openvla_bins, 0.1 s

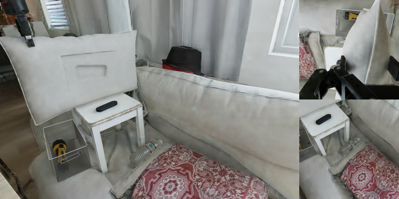R -452 -204 672, 17 93 33, -59 -17 79, 68. Camera 692, -7 -89 -45

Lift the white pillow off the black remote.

128 128 128 128 128 128 83
